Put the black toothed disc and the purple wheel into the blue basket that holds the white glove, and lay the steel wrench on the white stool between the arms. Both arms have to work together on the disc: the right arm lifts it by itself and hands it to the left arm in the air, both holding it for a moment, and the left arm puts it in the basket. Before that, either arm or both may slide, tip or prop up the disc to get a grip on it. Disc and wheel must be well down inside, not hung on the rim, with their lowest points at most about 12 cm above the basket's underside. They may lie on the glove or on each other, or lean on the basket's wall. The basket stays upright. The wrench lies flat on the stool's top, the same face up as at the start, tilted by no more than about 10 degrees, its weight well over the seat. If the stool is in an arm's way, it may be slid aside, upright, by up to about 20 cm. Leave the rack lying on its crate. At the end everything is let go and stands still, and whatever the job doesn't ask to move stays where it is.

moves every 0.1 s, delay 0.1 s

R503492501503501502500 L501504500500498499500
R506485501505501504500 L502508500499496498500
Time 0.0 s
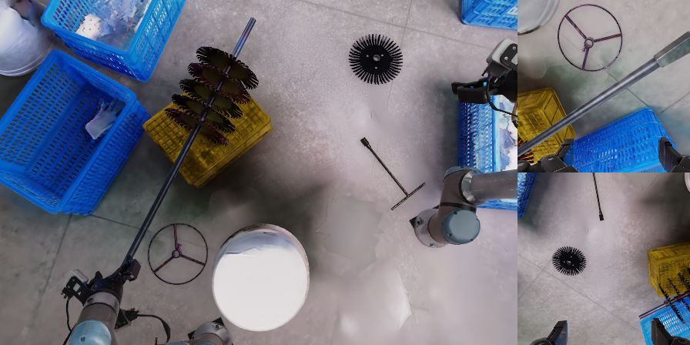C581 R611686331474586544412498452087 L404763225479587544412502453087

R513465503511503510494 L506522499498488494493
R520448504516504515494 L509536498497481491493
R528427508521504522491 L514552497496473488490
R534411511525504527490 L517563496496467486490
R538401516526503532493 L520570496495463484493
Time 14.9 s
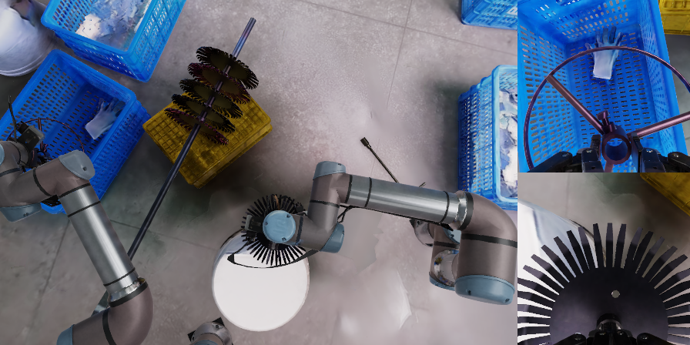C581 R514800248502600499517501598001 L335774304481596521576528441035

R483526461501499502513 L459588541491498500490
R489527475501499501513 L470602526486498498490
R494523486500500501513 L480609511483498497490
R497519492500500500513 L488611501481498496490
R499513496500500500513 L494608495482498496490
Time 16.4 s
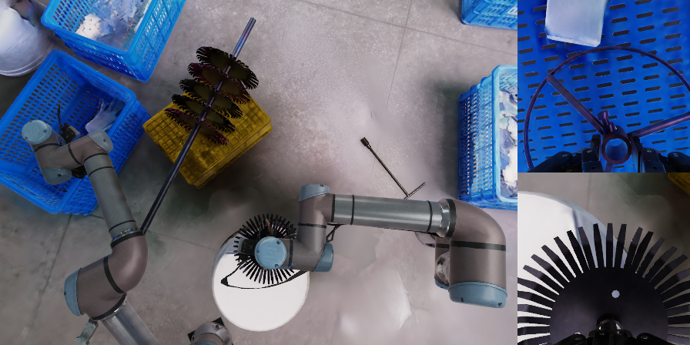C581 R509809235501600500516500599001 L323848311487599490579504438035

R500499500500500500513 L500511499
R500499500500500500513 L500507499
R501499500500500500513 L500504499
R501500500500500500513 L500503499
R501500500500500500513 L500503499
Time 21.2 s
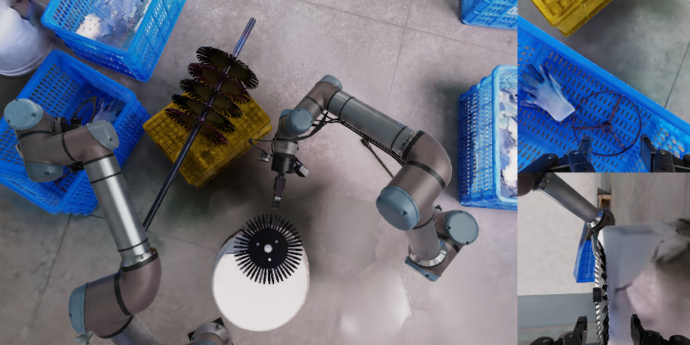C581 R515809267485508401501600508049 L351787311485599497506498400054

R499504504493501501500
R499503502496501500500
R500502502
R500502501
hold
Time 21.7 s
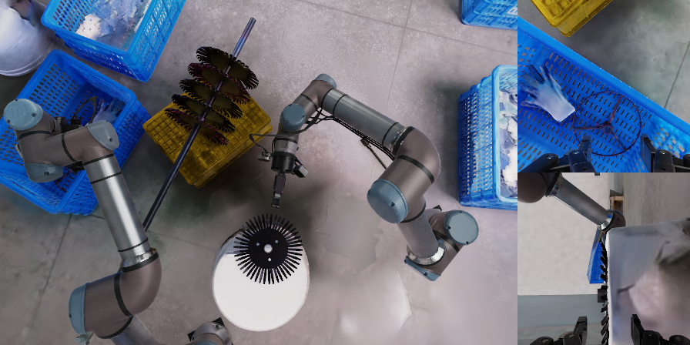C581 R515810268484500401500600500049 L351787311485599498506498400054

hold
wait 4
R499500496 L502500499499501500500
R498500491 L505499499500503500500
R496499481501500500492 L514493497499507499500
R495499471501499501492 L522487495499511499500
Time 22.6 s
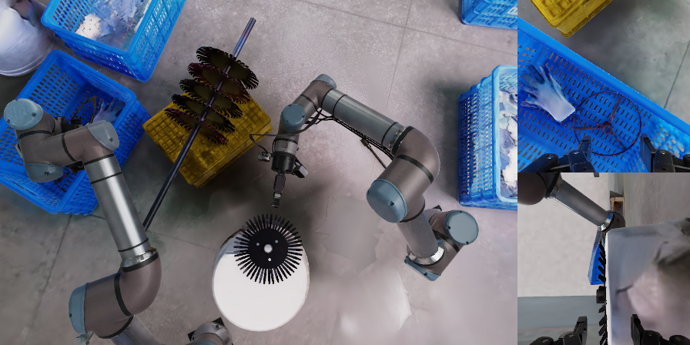C581 R514811268484499401501600499049 L351786311485599497505498400054

R493498464501500501486 L535476492499517498500
R493498459500500501486 L546470489498521498500
R493498463500500501490 L557463486498526498500
R495498468500500500491 L565459484498530497500
R496497478500500500464 L570456483498532497500
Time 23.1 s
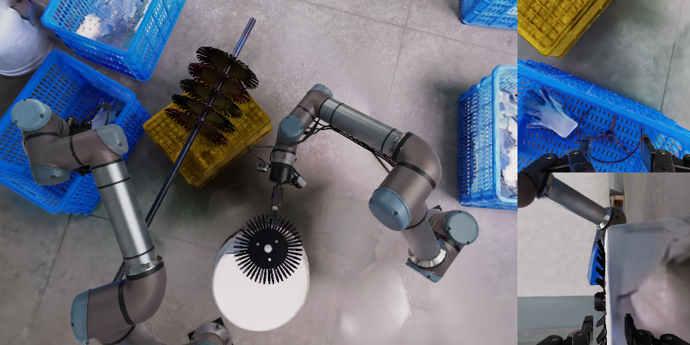C581 R513811258484499401501600499036 L362780309487599498487497401054

R498497486500500500465 L572454482498534497500
R499497492500500500468 L574454480498535498500
R499498496501500501468 L574454480499535498500
R500498498501499501481 L575454479499535498500
R500498499501499501486 L575455478500536498500
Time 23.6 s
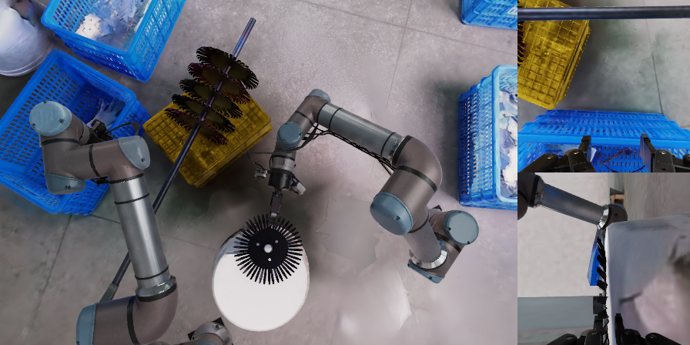C581 R512811254484499401501600499015 L384766305489599501454496412054

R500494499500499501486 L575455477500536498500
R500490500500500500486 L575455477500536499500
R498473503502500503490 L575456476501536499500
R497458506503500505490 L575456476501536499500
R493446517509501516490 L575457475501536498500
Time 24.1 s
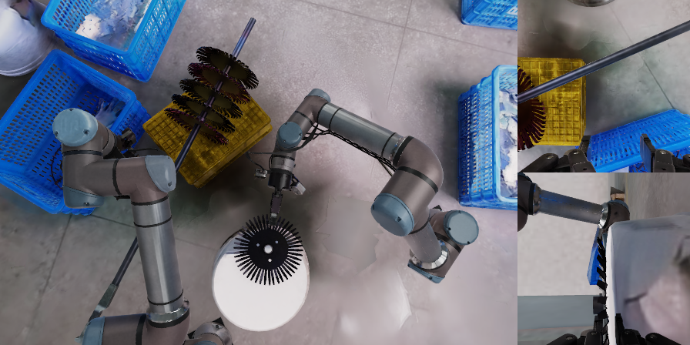C581 R512808254484500401500600500015 L407752299492600505424497435054

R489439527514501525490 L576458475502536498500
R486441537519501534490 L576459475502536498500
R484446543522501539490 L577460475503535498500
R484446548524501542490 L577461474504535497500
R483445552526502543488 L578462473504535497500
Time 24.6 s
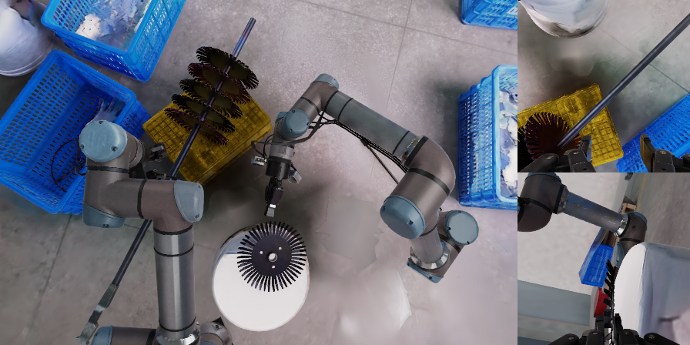C581 R508792261482509402474595514010 L430740292496600509406499467054

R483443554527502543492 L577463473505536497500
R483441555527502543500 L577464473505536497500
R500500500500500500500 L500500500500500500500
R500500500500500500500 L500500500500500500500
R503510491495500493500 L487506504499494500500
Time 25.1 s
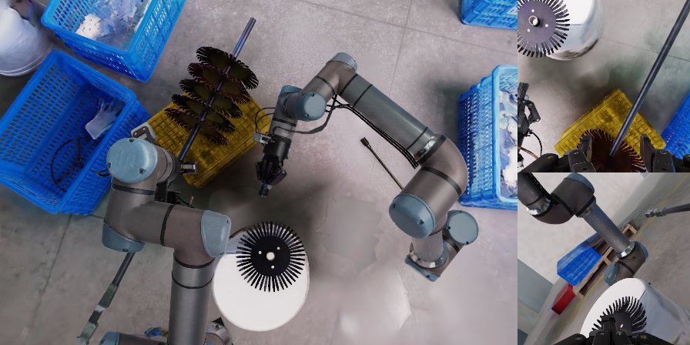C581 R504778274475522406442574533001 L449731286502599513400502497054

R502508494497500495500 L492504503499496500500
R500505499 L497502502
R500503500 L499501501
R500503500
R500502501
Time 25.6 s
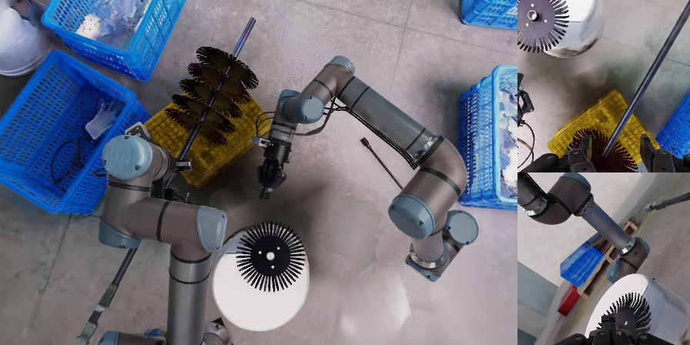C581 R504780272476521405445578531001 L447732287501599512400502493054

R500502501
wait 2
R503506499498500497514
R506510498496500494500
R514522495492500487515
R520533492489500481515
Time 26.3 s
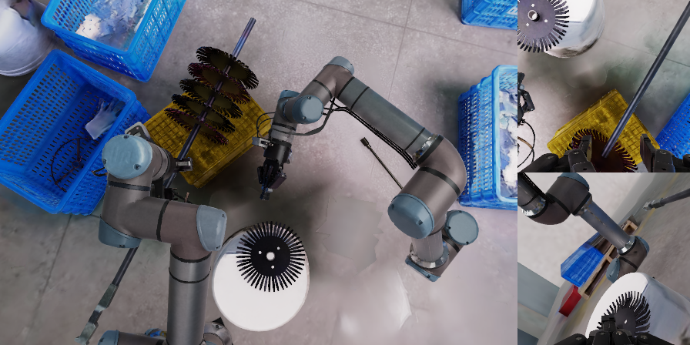C581 R505781272476520405447580530006 L447732287501599512400502492054

R526543490485500476515
R530549488483500472513
R530553487482500470524
R528555486481500469523
R522553486482500471521
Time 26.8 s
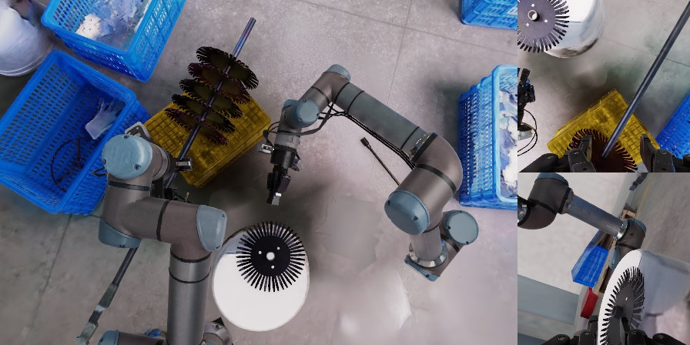C581 R513796269480510402473595515028 L447732287501599512400502492055

R516550486483500473520
R510541488486500478513
R506532489489500482511
R503521492493500488505
R501512495496500493500
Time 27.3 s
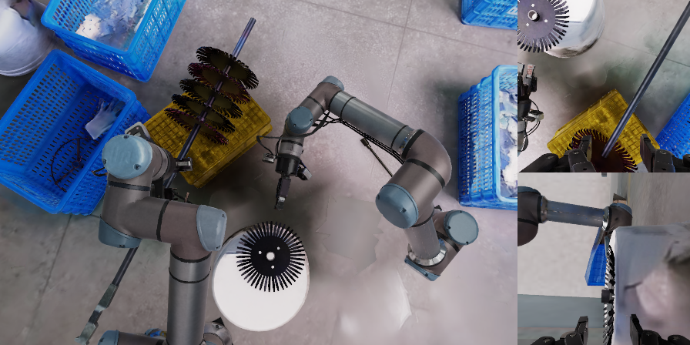C581 R517808266482501402495600502049 L447732287501599512400502492055

R501506497498500496500
R500503498
hold
hold
hold
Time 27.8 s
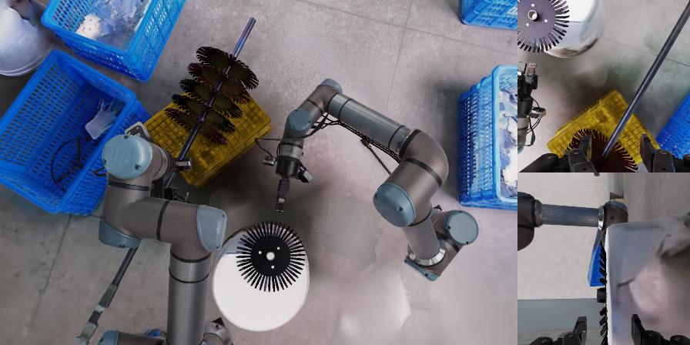C581 R517811265482499402500600499050 L447732287501599512400502492055

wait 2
R499499496
R498499492
R496498481500500501491
R495497472500500501491
R493496464500500501484
R493495459500500501484
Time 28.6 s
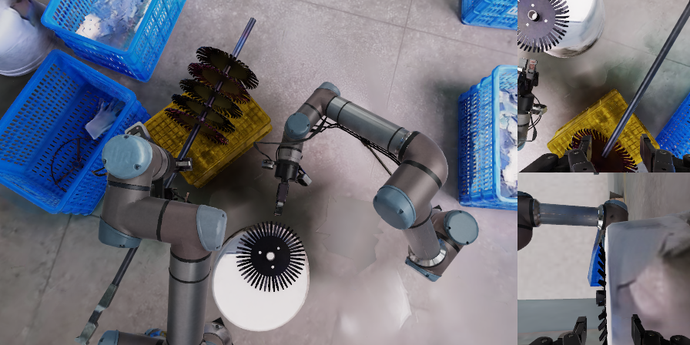C581 R517811261482499402501600499047 L447732287501599512400502492055

R493496464501500500490
R494496469501500500491
R496496479501500500465
R498496487500500500466
R499497493500500501467
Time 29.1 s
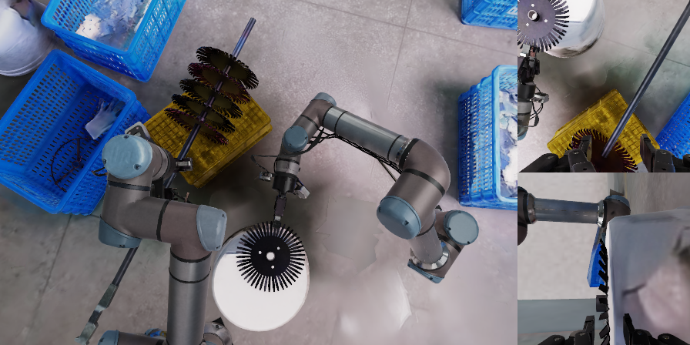C581 R515810251482499402501600499033 L447732287501599512400502492055

R500498497500500501468
R500498499500500501481
R500498499500500500486
R500494500500500500486
R500490500500500500486
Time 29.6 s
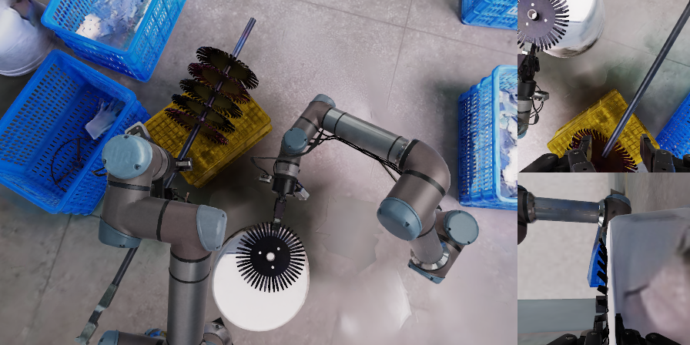C581 R515810249482499402500600499015 L447732287501599512400502492055

R499474504502500503490
R497458507503500506490
R492446519509500516490
R488439530514501525490
R484441541520501533490
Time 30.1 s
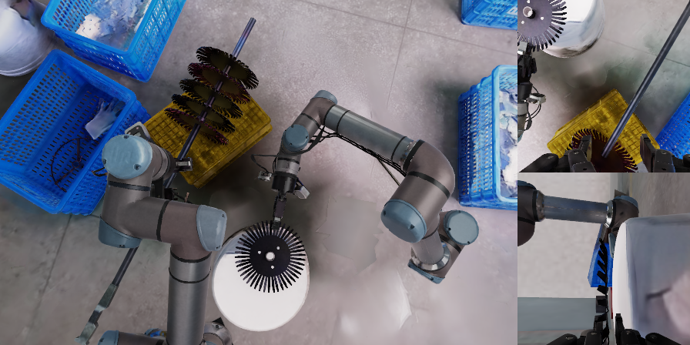C581 R514801251482501402495600502015 L447732287501599512400502492055

R482445549523501539490
R481445555526501542490
R481443559527501543490
R481441561528501543490 L503499499501502500500
R481440562528502543490 L506498498501504500500
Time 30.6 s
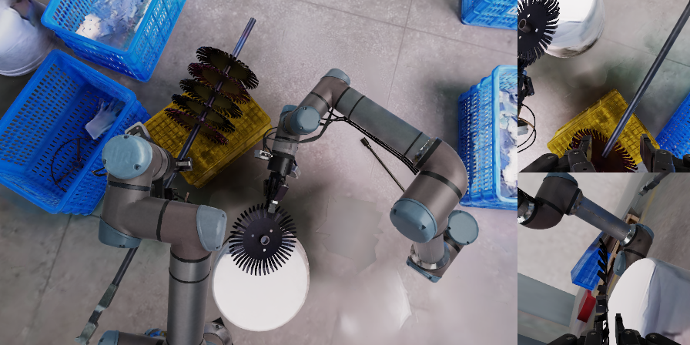C581 R508784265477515404457587523015 L447732287501599512400502492055

R480441562528502543490 L520492493503511500500
R480443562528502543490 L533487489504517500500
R479443562529502543490 L552478482505527499500
R479443563529502543490 L566471476506535499500
R479444560528502541490 L577474476506541499500
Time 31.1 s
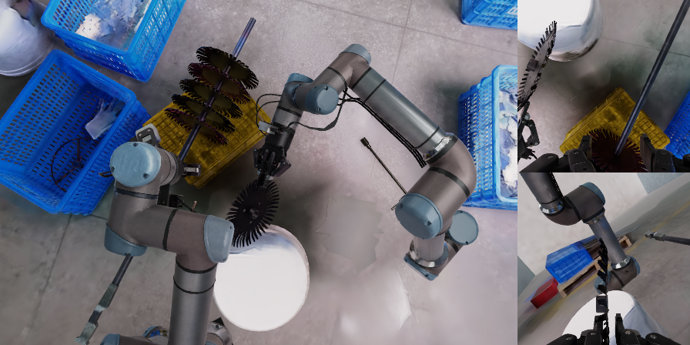C581 R502767283465528410426550544015 L454729285503599515400502506055

R480446558527502539490 L583478478506545500500
R484456547522501531490 L574505487505539501500
R488466537517501524490 L563530497504532501500
R492477524511501515490 L545546502503522501505
R495487515507501509490 L530553505502514501505
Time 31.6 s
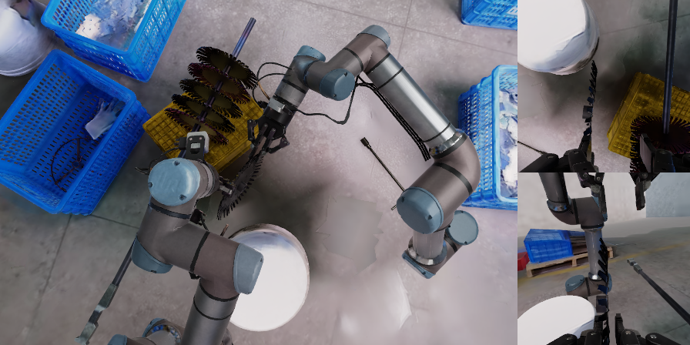C581 R496753298453533419415508553015 L476727280510598518411501545055

R497494509504501505490 L518545504501508500480
R498498506502500502490 L510536503500504500480
R499498504 L505523502500502500460
R500499502 L503513501500501500460
R500500502 L501507501500500500460
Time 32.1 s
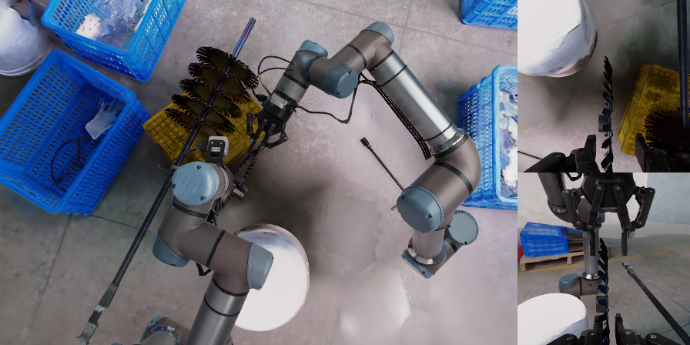C581 R495750300450534420415501553015 L482739282511598518415500553040

R500502502 L501503500500500500465
L500502500500500500479
L500501500500500500481
L500500500500500500485
L500500500500500500485
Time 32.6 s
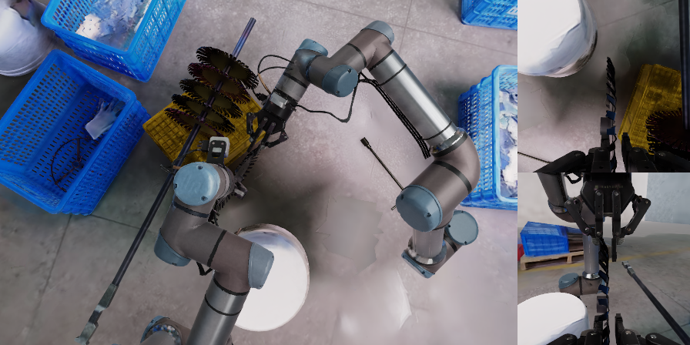C581 R495751301450534420415501553015 L483740282511598518416500554015

L500499500500500500485
hold
R500500500500500500536
R500499500500500500536
R500500500500500500536
R500500500500500500536
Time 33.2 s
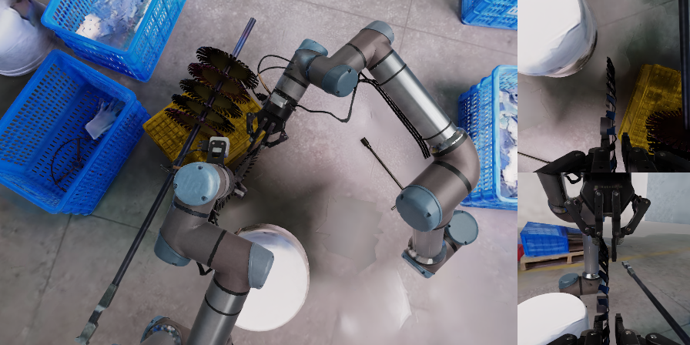C581 R495751301450534420415501553020 L483740282511598518416500554015

R500500499500500500526
R500500499500500500512
R502498502
R503497506
R513494518501499500500 L497500498
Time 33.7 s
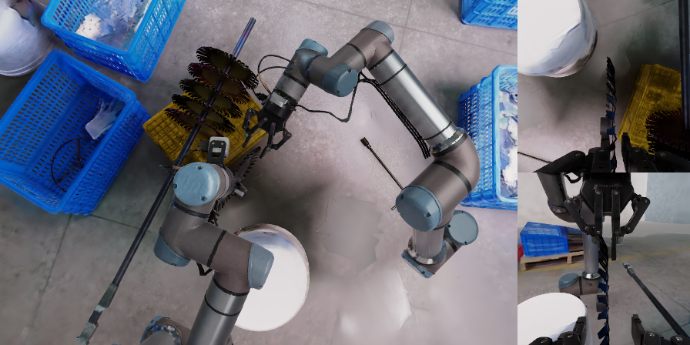C581 R495751301450534420415501553051 L483740282511598518416500554015

R522491531502498500500 L495498496
R544499540507494501500 L480494494501500502490
R563507546511490501500 L465489492503499503490
R578527537517484502500 L440490500505499506490
R588544526522480503500 L420492509507498509490
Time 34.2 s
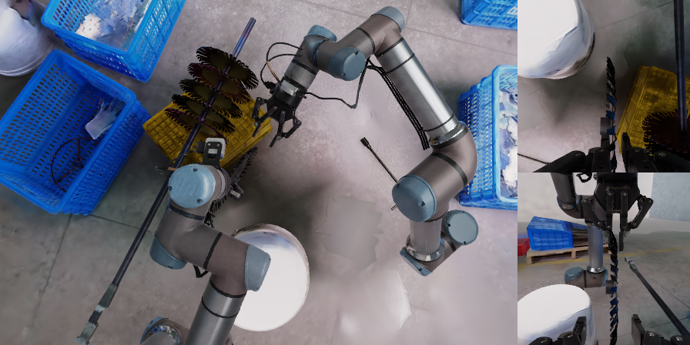C581 R504750310454538420413498549051 L479739281510598519415498553015

R592558514525478504500 L404497520508497511490
R595566505528476505500 L395501529508497512490
R596570501529477506500 L390504535508497513490
R597572499529477506500 L388506539508497513490
R598573498529478506500 L388508543508497512490
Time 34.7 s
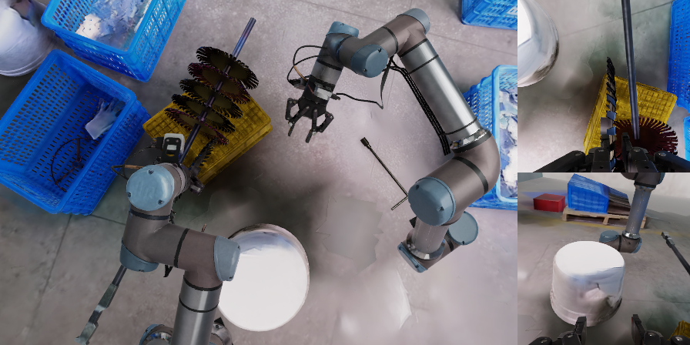C581 R531767316469557424405484526051 L451738286499596526415485551015

R598573497529479506500 L388508545508497512490
R597573496529479505500 L389507548508498511490
R597574495529480505500 L390507551509498511490
R595575494529480504500 L391508553509499511490
R594577494529480504500 L392508555509499511490
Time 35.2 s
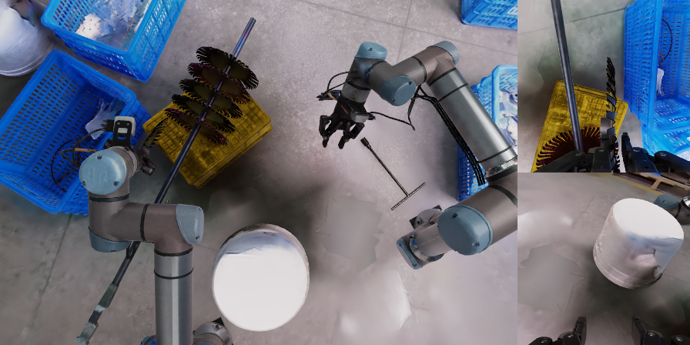C581 R560789316480576438404473498051 L417740300486593534417471547015

R593578493529480503500 L393515554508500510490
R592579493530480502500 L394521554506500509490
R592578493530479500500 L399537548503500505490
R592578493531479499500 L404551542499500502490
R593577493531479497500 L414569534496501496490
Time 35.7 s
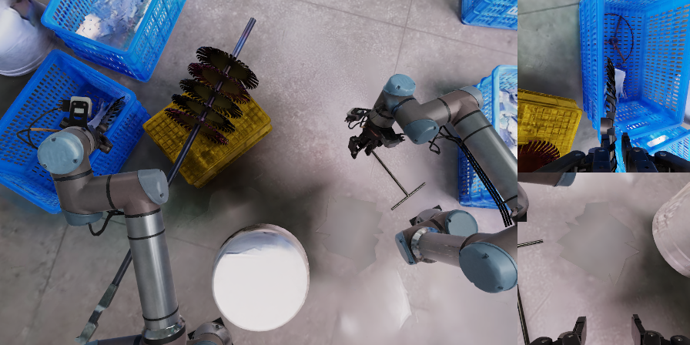C581 R588813315488591461408475470051 L386746315477589540420460544015

R593577493531479496500 L423582527493501492490
R586576493529481494500 L434593524492501487490
R580575494526482493500 L442600524492501483490
R562569494520486494500 L451603527493501481490
R547563495515490495500 L458604531495501480490
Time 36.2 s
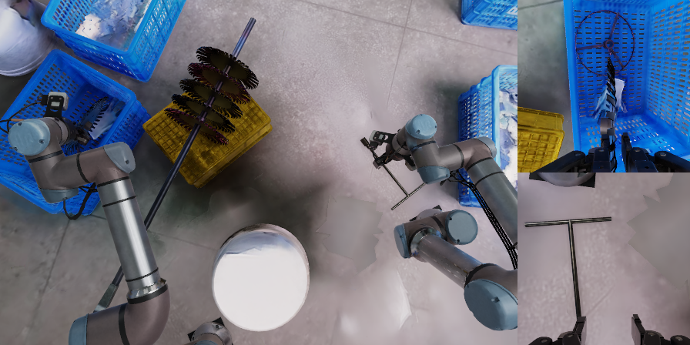C581 R615836314496599489416491446051 L363770324486593535417470547015

R530549496510493496500 L467600530497501482490
R518536497506496498500 L473596529498501485490
R510523498503498499500 L481586523499500489490
R505513498 L487577517500500492490
R503507499 L492562510500500495490
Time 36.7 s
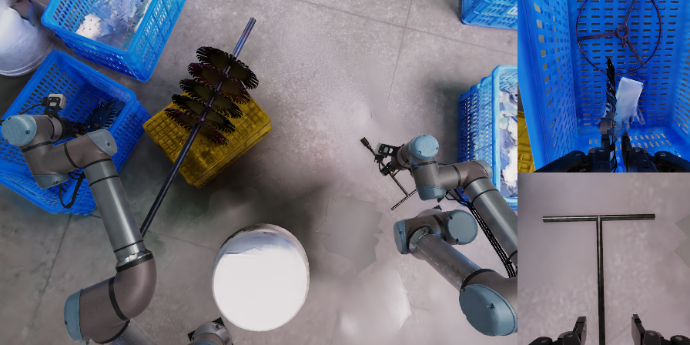C581 R624850313500600500420500439051 L353799332503595532414487549015

R501503499 L496552505500500497490
L498538502
L499527500
L499517500
L499511499
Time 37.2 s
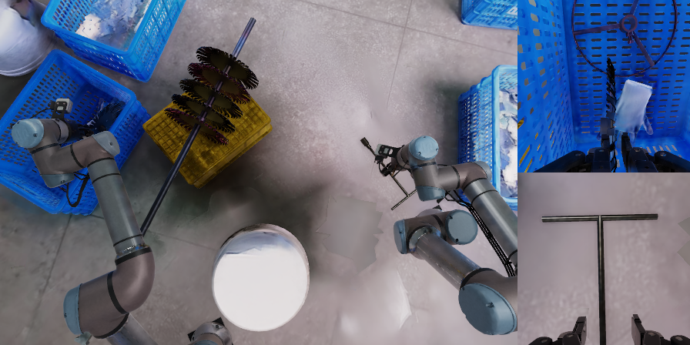C581 R625851313500600500420500439051 L352813334506595532413489549015

L499506499
L499504499
L499503500
L500503500
L500502500
